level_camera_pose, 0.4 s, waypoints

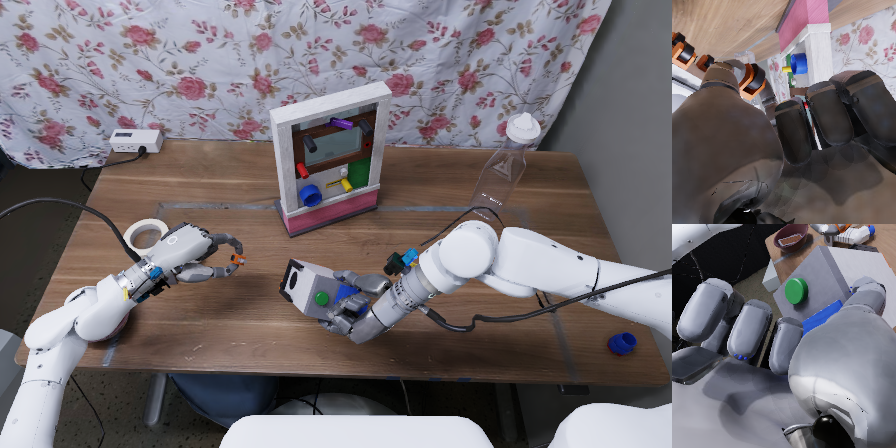R 1 715 362, -81 27 52, 32 -54 78, 69, tips -48 -130 235, -47 -217 236, -13 -144 135, 8 -147 132, 29 -154 129. L -194 784 479, 61 74 27, 22 -49 85, 17, tips -57 152 223, -57 177 223, -25 147 126, -5 153 128, 13 161 121. Camera 968, 1 81 59, 100 -2 0
R500679340419527552532446578069t500500500i500500500m500500500r500500500l500500500 L452696370561574527522451585017t500500500i500500500m500500500r500500500l500500500

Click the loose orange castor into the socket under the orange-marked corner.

R500679341419527552532446578027t500501500 L468710381577562516529445578000
